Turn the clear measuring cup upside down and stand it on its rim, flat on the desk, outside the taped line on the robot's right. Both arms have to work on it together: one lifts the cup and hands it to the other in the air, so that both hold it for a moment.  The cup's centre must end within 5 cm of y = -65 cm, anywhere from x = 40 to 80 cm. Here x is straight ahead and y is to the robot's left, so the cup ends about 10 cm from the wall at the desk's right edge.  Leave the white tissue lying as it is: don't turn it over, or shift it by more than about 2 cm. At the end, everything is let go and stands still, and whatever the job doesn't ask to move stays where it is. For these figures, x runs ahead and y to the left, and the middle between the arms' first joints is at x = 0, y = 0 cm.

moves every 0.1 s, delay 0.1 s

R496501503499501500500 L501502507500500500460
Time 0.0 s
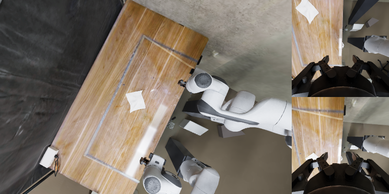C587 R568775278504600501592497460085e672688227 L512775166503600499591497458085e616688115

R492502507498502500500 L501504514500500500460
R489502510495505499500 L502508528500501500463
R485504513491507498500 L503512542500502500472
R485505512490509498500 L504515547500502499481
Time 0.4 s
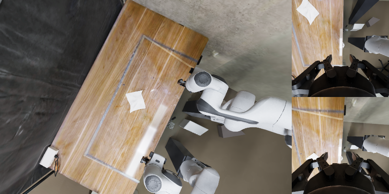C587 R567775279504600499591496459085e670687228 L512776169502600499590498456060e615687116

R484505512488510497500 L504517550500502499490
R485505511487511497500 L503518551501503498500
R485504510486512496500 L502518552501503498500
R486503510485512496500 L502518553501504498500
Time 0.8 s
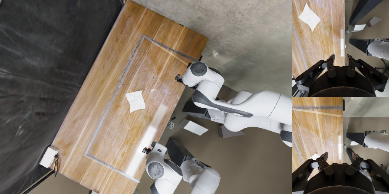C587 R563776283504599489587492452085e663684233 L513779181500600499588499452045e610685118

R486502509485512496500 L502519553501504498500
R487502509485512496500 L503520553501504498500
R487502509486512495500 L503521553500504498500
R487502509485512495500 L503522553500504499500
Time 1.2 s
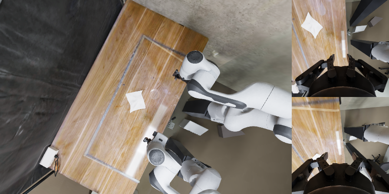C587 R559777286503597477581484444085e654681238 L514784195499600500585500447045e602682123

R486502509485512495500 L503522553500504499500
R486502509485512495500 L503523554501504498500
R485502510485512495500 L503524553501504498500
R486502509486512496500 L502524553501503498500
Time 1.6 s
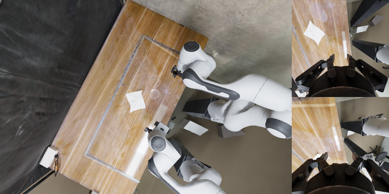C587 R556777289503593464574474438085e647680243 L515789209498600500581501442045e594680130

R485502509486512496500 L503525553501503498500
R486502509485512496500 L503526553500504498500
R486502509485511496500 L502526551500504499500
R486502510485511496500 L501528551499504500500
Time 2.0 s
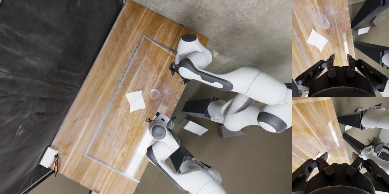C587 R553778291500588453567465434085e639680249 L516794222499600502578502438045e585680138

R485502511485511496500 L500528550499505500500
R485502511485511495500 L500529550499505500500
R485501511486511496500 L500529550500505500500
R484501511486511496500 L500530551500505500500
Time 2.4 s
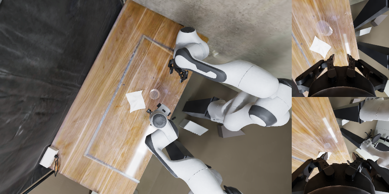C587 R549779294496582442559455433085e632681254 L517800235498600502575503433045e576682146

R485501510487510496500 L500530550500504500500
R489501507490507497500 L500524537
R490501507493505497500 L500523534499502500500
R491500505494503498500 L499521531
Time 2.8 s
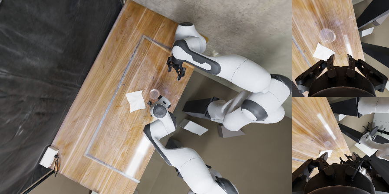C587 R546779297492576435553448433085e626682258 L518807247498600503571503430045e568685155

R492499504495503498500 L499519530
R493498504495502498500 L500518528500501500500
R494499503496502498500 L500517525
R495499503496502498500 L500515521
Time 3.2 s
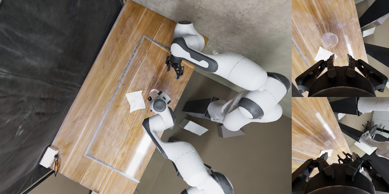C587 R544780298492575434551446433085e623683260 L518811254498600503570503428045e564688160

R496499502496502498500 L499513517
R497499501496502499500 L500512516
R498499500497502499500 L500511515
R499498500497502499500 L500511514
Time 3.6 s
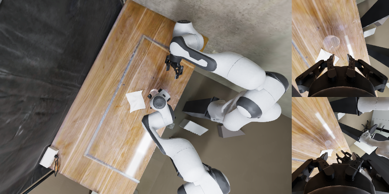C587 R543780299492574433551446433085e622684261 L518813258499600503569503428045e562690163

R499498499497501499500 L500511514
L499510511
L499509508
L499508506
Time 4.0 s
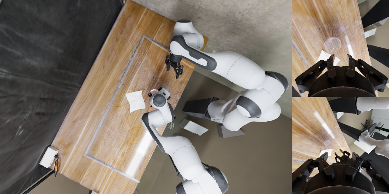C587 R543779299492573432550444434085e622684261 L519814260499600503569503428045e560691164

L499507505
L499506504
L499506504
L499506504
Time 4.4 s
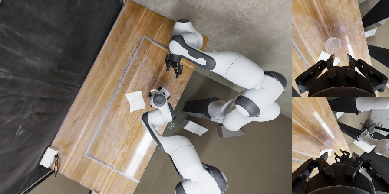C587 R543779299492572431549443434085e621684262 L519814261499600503570503428045e560692165

L499505503
L499503502
hold
hold
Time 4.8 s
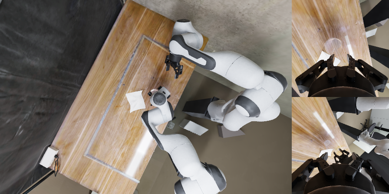C587 R543779299492572431549443434085e621684262 L519816262499600503570503429045e559693166

L499498499
L500498499
L501498499
L501499499
L501499499
L501499498
L500499498
L500499498
L504503502
L508507505
L514518510
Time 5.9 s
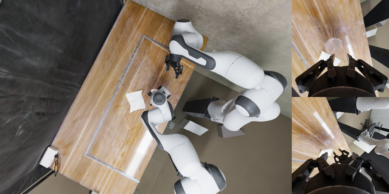C587 R543779299492572431549443434085e621684262 L519816262498600503570503429045e559693167

L517526514
L514527512
L510530510
L505528508
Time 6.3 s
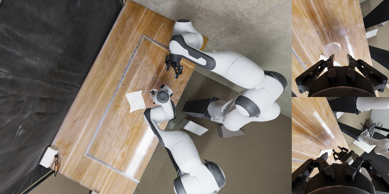C587 R543779299492572432550443434085e621684262 L523821265498600502570503428045e559695169

L501526507
L500523507
L500516507
L500514507
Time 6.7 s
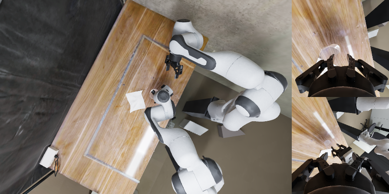C587 R543779299492572432550443434085e621684262 L525827265498600502570503428045e557697172

L499512506
L499512506
L499513505
L499512505
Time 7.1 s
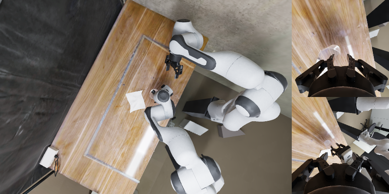C587 R543779299492572432550443434085e621684262 L525830266498600502570503428045e556699174

L499511505
L498511505
L498509505
L498507505
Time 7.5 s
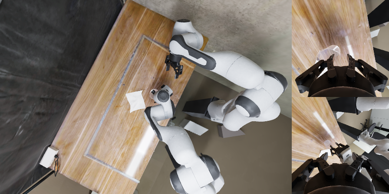C587 R543779299492572431550443434085e621684262 L525832266498600502570503428045e555700175

L499506505500500500460
L499505505500500500460
L499504504500500500460
L500503503500500500467
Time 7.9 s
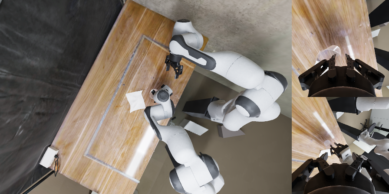C587 R543779299492572431550443434085e621684262 L525833267498600502570503428029e555700175

L500502501500500500475
L500500500500500500484
L500499499500500500493
L500499499500500500495
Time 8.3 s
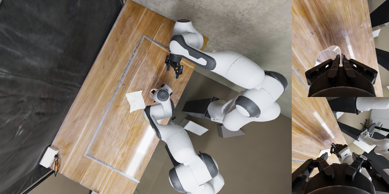C587 R543779299492572431550443434085e621684262 L525834267498600502570503428005e555701176

L500499499500500500495
L500499499500500500495
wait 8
R497501498499501500500 L500493499
R494501495498502499500 L500486499
R491500492495505499500 L499471498502500498495
R488500490492507499500 L499457497503500496495
R488500490492507499500 L500457495503500495495
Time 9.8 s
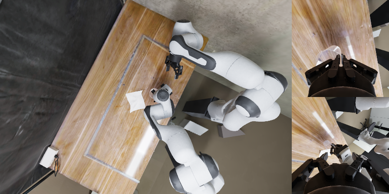C587 R542779298491571431548442434085e621684262 L524831268497600504570505429005e555700175

R488500490489509498500 L501459491507501490495
R487500490486511498500 L503464489511502485495
R486500490483513498500 L504470486514502481495
R486501492481514497500 L502473485516503480495
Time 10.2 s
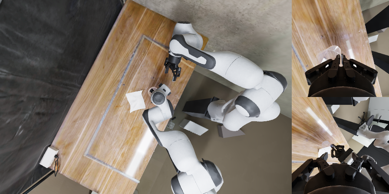C587 R539779294485565426541436435085e621684262 L522819269506599513571504430005e556696169

R487501493481515497500 L501474485518503481495
R487501494481515497500 L501474487519503481495
R487500494481515498500 L502473488519503481495
R487499494481515498500 L503473488519503481495
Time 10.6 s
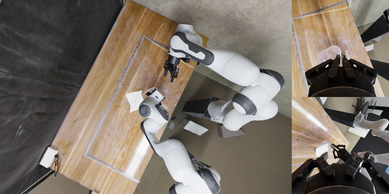C587 R536779291476553419530425442085e619685264 L520812267525592530572503431005e553693161

R487498494481515498500 L503472489519503481495
R487498494481515498500 L502472490520503481495
R487498494481515498500 L502471490520503481495
R487498494481515498500 L501471492521503481495
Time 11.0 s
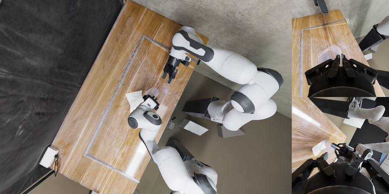C587 R533779288465540415520415451085e618686265 L518806264541579545573501432005e549692155

R487498494481515498500 L499470493522503480495
R487498494481515498500 L498469496523502480495
R487498495481515498500 L496469499523502480495
R487497495481515498500 L495469501524501480495
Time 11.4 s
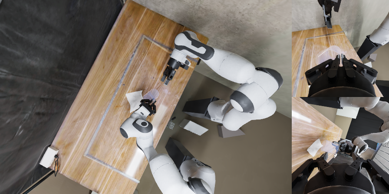C587 R529779284454528416511408463085e618686266 L516799260554562557573499431005e546692149

R487497496481515498500 L494468502525501479495
R487497496481515499500 L492468503526501479495
R487497495481516499500 L491467503526501479495
R487497495481516499500 L489466503526501479495
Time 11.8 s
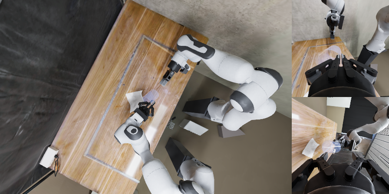C587 R526778282442515420504402478085e618686266 L515792257564539566572498431005e540696145

R487497495484513499500 L489467503524500481495
R489497496487511499500 L489469503522500484495
R489496498490509499500 L490471504519499487495
R490495500492507500500 L492473504517499489495
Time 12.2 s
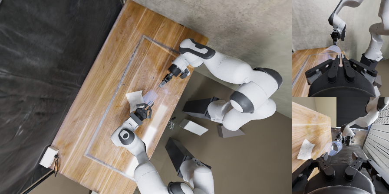C587 R523779279433505426501400493085e617686266 L512787256569517570572497430005e532701142

R491495501495506500500 L493474504514499492495
R491495501497505500500 L494475503512499495495
R491496500497504500500 L493476503510499496495
R491496500498504500500 L493476502509499497495
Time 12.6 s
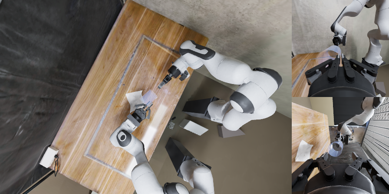C587 R522778278431501428500400498085e617686266 L511783255570507571572496430005e529703140

R491496500499504500500 L494478502509499497495
R492497502499503500500 L496481502508499497495
R493497503 L497483503507499497495
R493497504 L498485503507500498495
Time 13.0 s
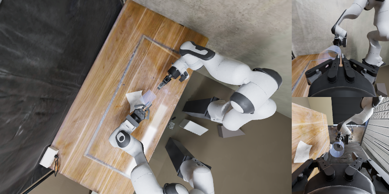C587 R521778277430500429500400500085e617686265 L510781255570506572572497430005e529703139

R494497504 L498485504507500498495
R494497504 L498485504507500498495
R495498503 L497488503506499498495
R496499502 L498493502504499499495
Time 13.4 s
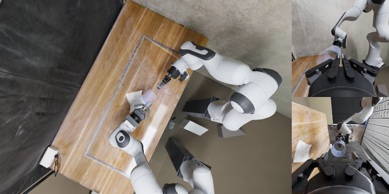C587 R521778278429500430500400500085e617686265 L509779256570503572572498430005e528704139

R497499501 L499497501
hold
hold
hold
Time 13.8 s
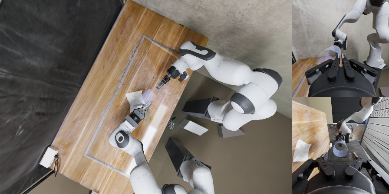C587 R520777278428500430500400500085e617686265 L509777256569500572572500431005e528704138

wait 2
R497501497
R494502494
R487502487
R481502481
R478502477
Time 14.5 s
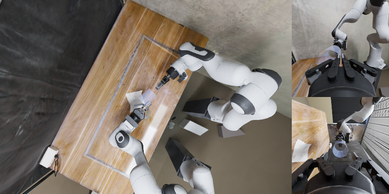C587 R518777276428500431500400500085e617686264 L509777256569500572572500431005e528704138

R478502477
R483502483
R487502487
R489501491
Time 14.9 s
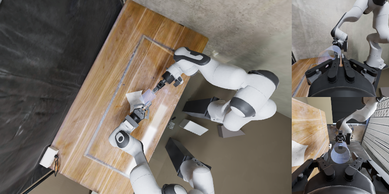C587 R511778269428500430500400500085e615686263 L509777256569500572572500431005e528704138

R490501493
R491501494
R493501496
R493501496
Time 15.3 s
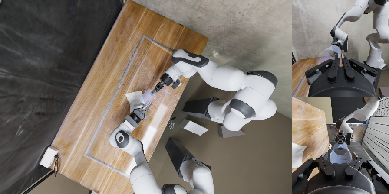C587 R509778266428500430500400500085e615686262 L509777256569500572572500431005e528704138

R493501496
R493501496
R493501496
R494501497
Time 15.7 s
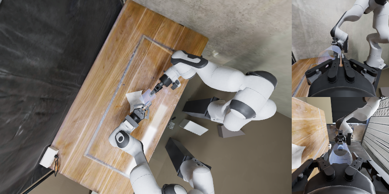C587 R507778265428500430500400500085e614686261 L509777256569500572572500431005e528704138

R495501499
R496501501
R497501502
R497501502
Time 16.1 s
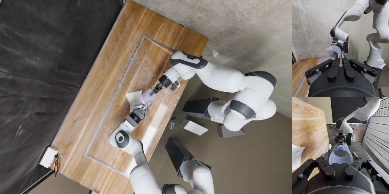C587 R507778264428500430500400500085e614686261 L509777256569500572572500431005e528704138

R497501502
R497501501
R498502501500500501460
R499502500500500500460
R499503500500500500460
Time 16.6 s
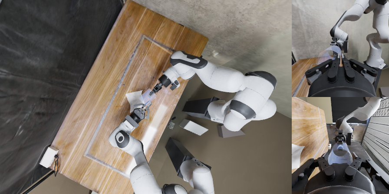C587 R506777264428500430500400500077e614686261 L509777256569500572572500431005e528704138

R499502500500500500460
R500502499500500500460
R500502500500500500460
R500502500500500500460
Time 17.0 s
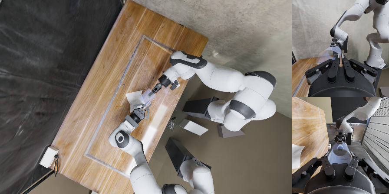C587 R506777264428500431500400500067e614686261 L509777256569500572572500431005e528704138

hold
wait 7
L501499500501500500525
L501499500501501500525
L501499500501500500523
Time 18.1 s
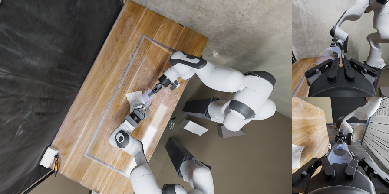C587 R506778264428500431500400500067e613686261 L509778256569500572572500431011e528704138

L500499499501500500515
R500495500 L498500498501500499506
R500494500 L497500497
R501495500 L497500497
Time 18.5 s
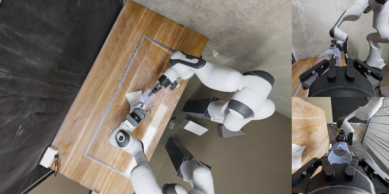C587 R506779265428500431499400500067e613687262 L510777257570501572572500430030e528704139

R502495499 L497500497
R502496499 L498500497
R502496499 L498501498
R502497499
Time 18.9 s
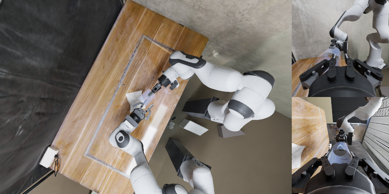C587 R505779265428500431500400500067e613687262 L509777256569500572572500431030e528704139

R502497499
R507498504 L498501499
R513499509 L496501497
R523501519500500499490 L491501492
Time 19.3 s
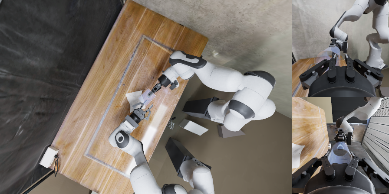C587 R505778265428500431500400499067e613686262 L509777256569499572572500431030e528704138

R534501528501499498490 L487500489
R537501531 L486500488
R539501534502499496490 L483500486
R538503535504499494490 L482500485
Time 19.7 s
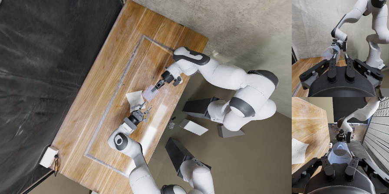C587 R512778272428502431499400497067e616686263 L506777253568498573573499432030e527704137

R537504534505499492490 L481501484
R535505535507499490490 L480501484
R533508538510499488490 L479501484
R529511539511499486490 L479501484
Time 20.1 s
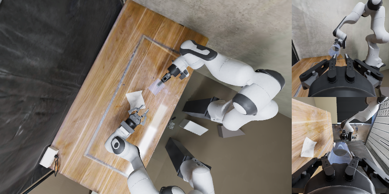C587 R522780283428511431493401491067e620685264 L502777247568498573573500432030e527705135

R526513542512499485490 L480501486499502501540
R525514544513500484490 L481501487499502501540
R524516544513500484490 L483501488499502501540
R524517545513500484490 L486501491498502501540
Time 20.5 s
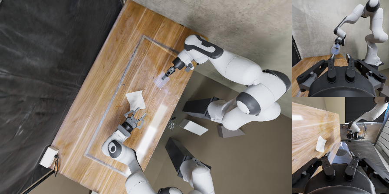C587 R529783294431528434481404479067e624684263 L497777243568498574574500432045e526706133

R524518546513500484490 L489501493498503501536
R524518545512500484490 L491501496498503501527
R524518546512500484490 L493501498499503501519
R525519547512500484490 L495501499499502501510
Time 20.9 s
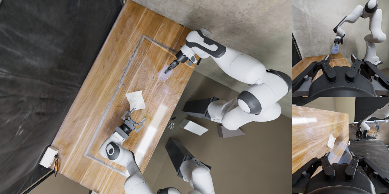C587 R536787306435546439468411467067e625684263 L494777240568499573573500432079e525706132

R524519547512500484490 L496502500
R524521548512500484490 L496502500
R524522549512500484490 L496502500
R524523548512499484490 L496502500
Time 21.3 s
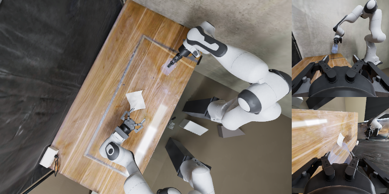C587 R542790318442561446457421456067e626684264 L494777240568499573573500432085e525707132

R525524549512500483490 L497501500
R525525550512500483490 L498500501
R525525550512500483490
R525525550512500483490
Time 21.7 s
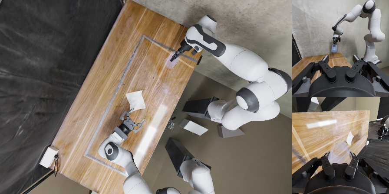C587 R549795330451575455448434447067e624685266 L493777240569500573573500431085e524707132

R526525551512500483490 L501500502
R525524550512500484490 L501500502
R526524551512500484490 L501500502
R526524552512501483490
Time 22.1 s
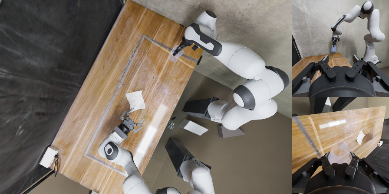C587 R555799342461586466440448439067e622686268 L493777240569500572572500431085e524708132

R526524551512501483490
R526524551512501483490
R526524551512500483490
R526524550512500483490
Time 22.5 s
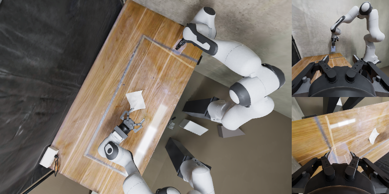C587 R562803355473594477434465434067e619688271 L493777240569500572572500431085e524708133

R525527550512500483490
R524530549513501483490
R523532547512501484490
R521539542510500486490
